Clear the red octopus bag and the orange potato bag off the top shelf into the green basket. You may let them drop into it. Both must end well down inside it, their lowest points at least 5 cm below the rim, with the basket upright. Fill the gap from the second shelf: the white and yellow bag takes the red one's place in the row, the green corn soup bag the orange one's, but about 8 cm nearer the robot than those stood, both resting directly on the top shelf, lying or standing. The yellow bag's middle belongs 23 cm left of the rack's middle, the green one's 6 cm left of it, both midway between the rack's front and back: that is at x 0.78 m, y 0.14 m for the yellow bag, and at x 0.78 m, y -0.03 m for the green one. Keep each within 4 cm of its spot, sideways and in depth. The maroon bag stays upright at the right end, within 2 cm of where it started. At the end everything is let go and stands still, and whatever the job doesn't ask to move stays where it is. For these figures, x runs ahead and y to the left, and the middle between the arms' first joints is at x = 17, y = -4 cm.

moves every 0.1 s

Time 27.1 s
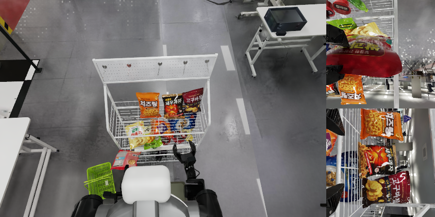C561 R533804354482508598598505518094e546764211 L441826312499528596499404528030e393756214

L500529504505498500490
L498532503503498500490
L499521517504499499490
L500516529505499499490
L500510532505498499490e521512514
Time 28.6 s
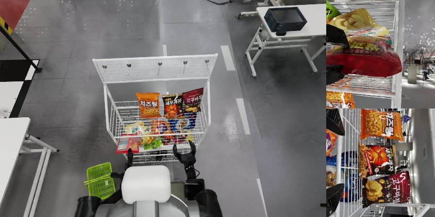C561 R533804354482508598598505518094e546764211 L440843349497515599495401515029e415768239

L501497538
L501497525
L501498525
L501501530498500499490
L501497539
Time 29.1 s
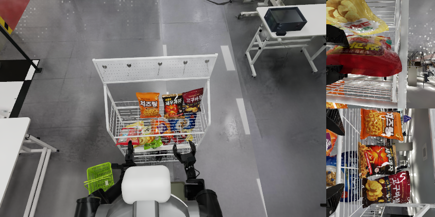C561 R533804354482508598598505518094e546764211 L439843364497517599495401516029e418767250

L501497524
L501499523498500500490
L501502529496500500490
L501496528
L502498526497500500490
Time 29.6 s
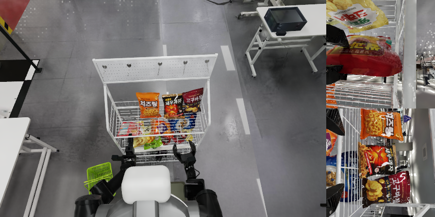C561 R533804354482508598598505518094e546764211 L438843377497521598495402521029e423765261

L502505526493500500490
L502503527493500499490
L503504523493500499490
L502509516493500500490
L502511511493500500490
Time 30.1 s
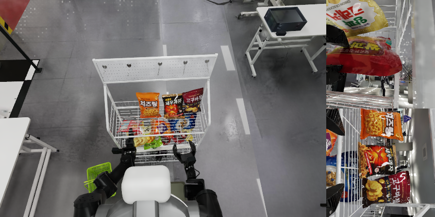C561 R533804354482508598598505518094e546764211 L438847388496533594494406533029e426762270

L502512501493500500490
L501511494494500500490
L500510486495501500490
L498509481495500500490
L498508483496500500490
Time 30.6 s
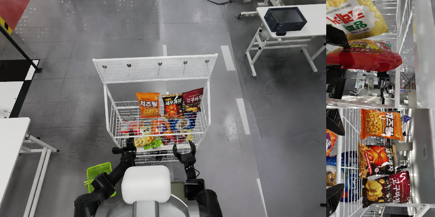C561 R533804354482508598598505518094e546764211 L439849386497540591494409540027e423762268

L499507486e487502493
L498506487e488501495
L499505488497501501490
L499504489
L499505490
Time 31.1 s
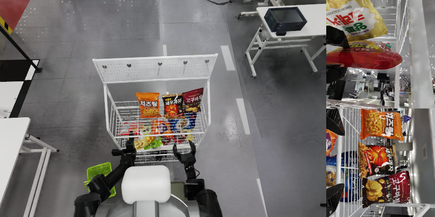C561 R533804354482508598598505518094e546764211 L439849382497542590493410542026e418763265

L499505490
L499505490498500500490
L499505492
L499505494
L498505495
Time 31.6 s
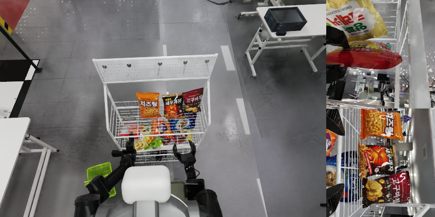C561 R533804354482508598598505518094e546764211 L439849380497543590493410543026e417763263

L498505496
L498505496
L499504497
L499504497
L499504497
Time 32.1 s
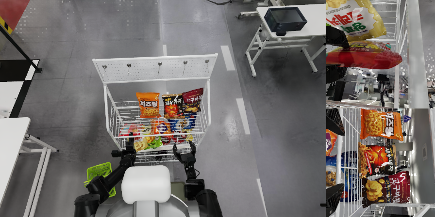C561 R533804354482508598598505518094e546764211 L439850380497544590493410543026e417763263

L499503497
L500503497
L500503497
L500503492
L500503486
L499503483
L499503483
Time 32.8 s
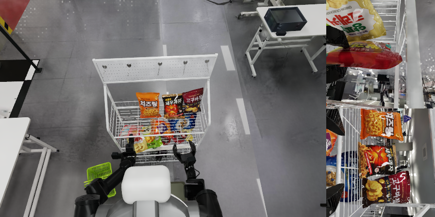C561 R533804354482508598598505518094e546764211 L439849376497544590493410543026e415764260

L499503483
L499503483
L498503485
L498502486
L498497491
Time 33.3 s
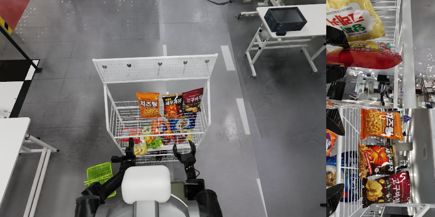C561 R533804354482508598598505518094e546764211 L440849369497544590493410544026e411765254

L499492495
L499484496503500501490
L500479494506501501490
L500484480508501500490
L499489469509500500490
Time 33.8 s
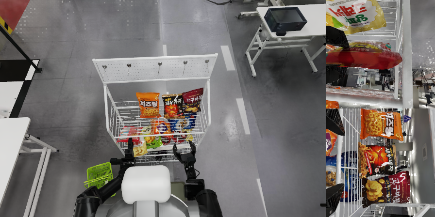C561 R533804354482508598598505518094e546764211 L440841364497535594494406535026e407765248

L499498473504500500490
L500500473502500500490
L499496469503500500490
L500501462502500500490
L499501462e496499470
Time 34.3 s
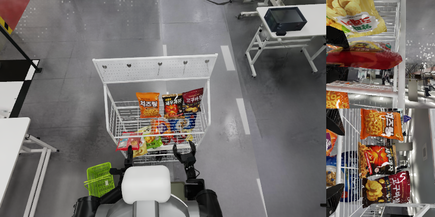C561 R533804354482508598598505518094e546764211 L441839349497530595494405530026e404765237

L499501462e496498470
L498501461
L498501476
L496500477
L493497470
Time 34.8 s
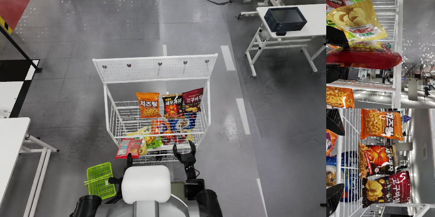C561 R533804354482508598598505518094e546764211 L441839334497530595494405530026e402763226

L492501464499501501490
L486501467499502502490
L480499469499502502490
L478500470498502502490
L476500474497502502490
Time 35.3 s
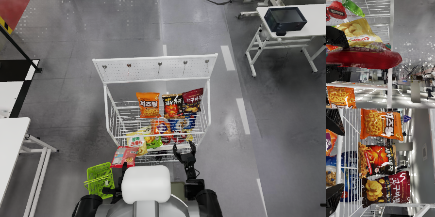C561 R533804354482508598598505518094e546764211 L433839318499533595497405533026e393757217

L473500476496502502490e479481483
L471499477496501502490e479480484
L468500480493499501490
L466501485491498500490
L465500489492497501490
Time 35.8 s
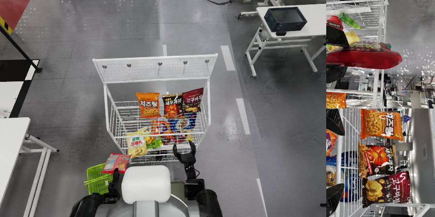C561 R533804354482508598598505518094e546764211 L418839308498544590498410544026e382747212

L465501490490497501490
L465501491489496500490
L463499493490495500490e481477499
L464500493489495500490e483477500
L464501493489496500490
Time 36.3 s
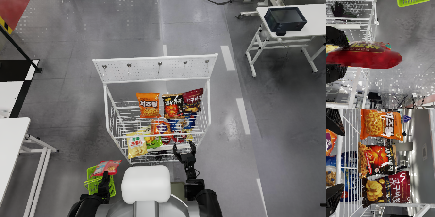C561 R533804354482508598598505518094e546764211 L401841303492561579492421561026e372736213

L464500495490496500490
L464502499489496500490
L465503504488497499490
L469502507490497499490
L471504512490497499490e496493502
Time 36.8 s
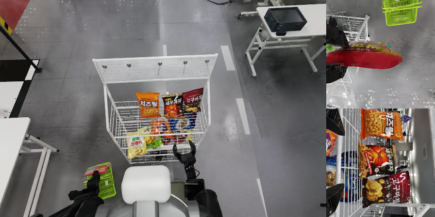C561 R533804354482508598598505518094e546764211 L384843302489577563485436576026e364726219

L471508515489497498490e500499500
L469506517491497498490
L470507518490497498490
L468507522489497498490e503510508
L470505523491497498490e507515504
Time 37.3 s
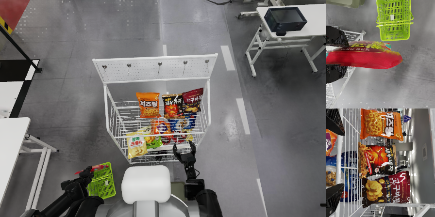C561 R533804354482508598598505518094e546764211 L370848309491589544479455587026e364727223

L470506522491496498490
L470508521489497498490
L471506523491497498490e510520518
L472507522491497498490e514524520
L472509521489496497490
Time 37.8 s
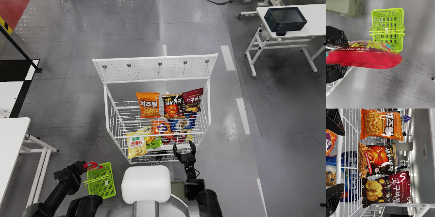C561 R533804354482508598598505518094e546764211 L355854316494597523472476593026e368736232

L473506523490496498490
L485501518496498499490
L489503513497499499490
L487507507494499498490e513512523
L486504511495498499490
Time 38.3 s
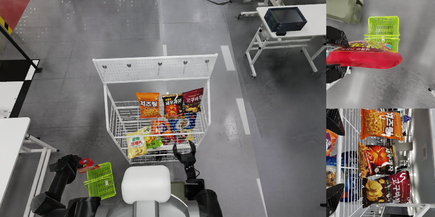C561 R533804354482508598598505518094e546764211 L345856321497599511469488594026e373742245

L490502512497498499490
L493502509497499499490
L494503506497499499490
L497501504
L497501503499499500490
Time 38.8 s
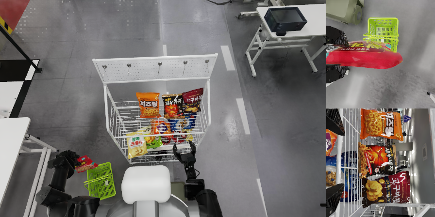C561 R533804354482508598598505518094e546764211 L342857324498600507467493594026e376743255

L496503502498500499490
L496503503497500499490
L495501505
L498501505499499500490
L499501502
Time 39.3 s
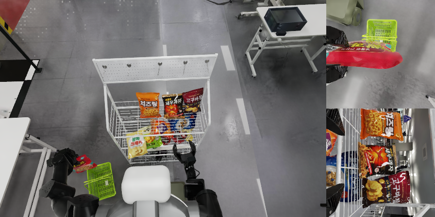C561 R533804354482508598598505518094e546764211 L339858326498600504466496594026e379743262

hold
hold
L501501498
L501501498
hold
hold
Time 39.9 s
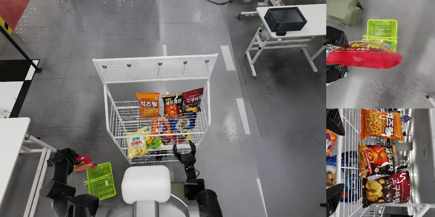C561 R533804354482508598598505518094e546764211 L340858326499600504466496594026e379743262

hold
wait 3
L500499500500500500540
L500498500500500500540
L500498500500500500540
L500499500500500499540
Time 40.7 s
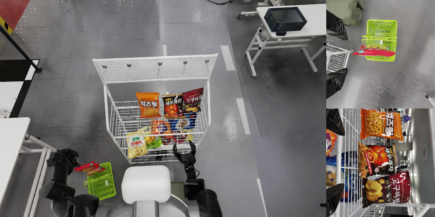C561 R533804354482508598598505518094e546764211 L340857326499600503466496594065e379743262

L500500500500500499534
L500500500500500500524
L502500501500501500512
hold
hold
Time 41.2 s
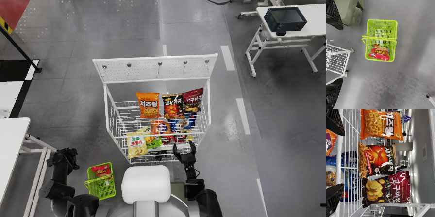C561 R533804354482508598598505518094e546764211 L340857326499600504466496594095e378743261

hold
L515502495503503500500
L528503490507505500500
L535507482508507500500
L520506484504504501500
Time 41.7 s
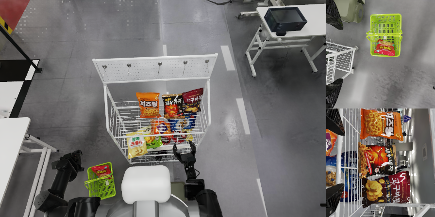C561 R533804354482508598598505518094e546764211 L350858324498599513473487595095e374743247

L521504486504504500500
L527502489508506500500
L534505484508507500500
L534506481507506501500
L534505484508506501500
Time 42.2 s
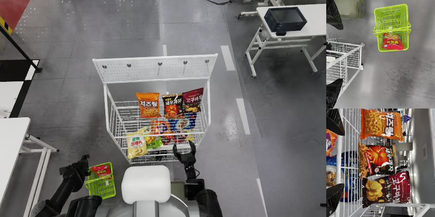C561 R533804354482508598598505518094e546764211 L365859319499596527483473595095e372742233

L534505484508507500500
L533505484507507500500
L533505484508506501500e507505475
L535505485508506500500e510507475
L537506482507506499500
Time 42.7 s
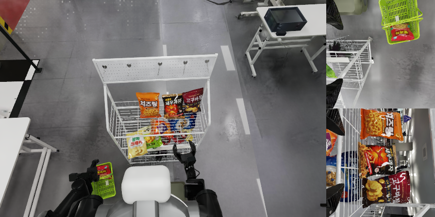C561 R533804354482508598598505518094e546764211 L382861314501591542495458591095e375743222

L536504485508506500500
L536505485508506500500
L538507485508506500500
L537506487508506500500
L536506488507506499500
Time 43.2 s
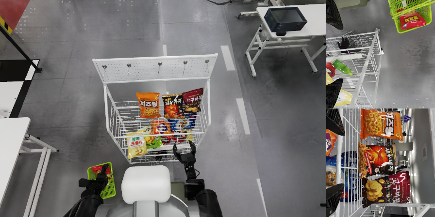C561 R533804354482508598598505518094e546764211 L400862309506583555506444583095e380746215

L534508495507504500500
L534511503508502500500
L531509505506502499500
L526510513505500499500
L524511521506499499500e528522507
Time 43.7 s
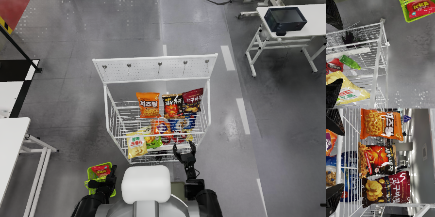C561 R533804354482508598598505518094e546764211 L414867312507576564510435576095e389754215

L527511523506499498500
L525512524506498499500
L526512526506498499500
L528512525505498498500
L527511526505498499500
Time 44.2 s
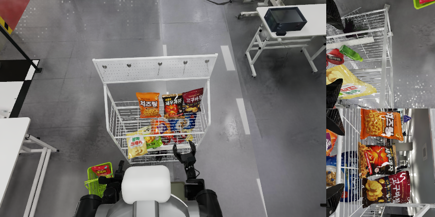C561 R533804354482508598598505518094e546764211 L426874324506570572507428569095e403763223

L527511526505498499500
L525510523505498499500
L517506516504499499500
L515505513
L513506512502499499500
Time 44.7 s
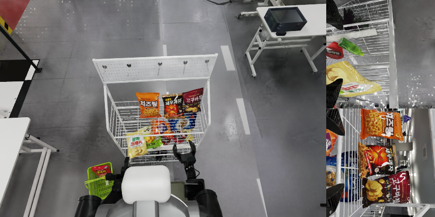C561 R533804354482508598598505518094e546764211 L434879333505565576505424565095e414768233

L515504513503500499500
L513504509502500499500
L509503508502499500500
L509502507
L507501504
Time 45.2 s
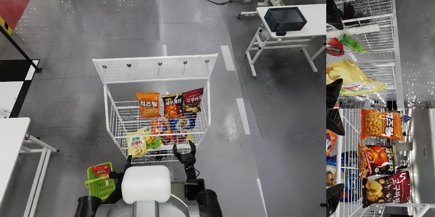C561 R533804354482508598598505518094e546764211 L438880337504563578504422563095e420769239

L505500504501500499500
L505502504e502500511
L507502505502500499500e504499513
L506501506
L504501503
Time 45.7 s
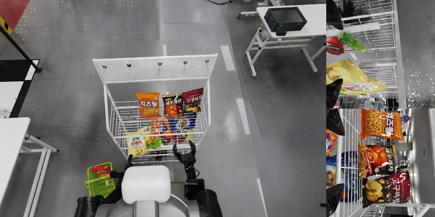C561 R533804354482508598598505518094e546764211 L439881339504561579504421561095e422769243

L505499502
L503499501
L502500501
L502500500
L502499500
L503499500
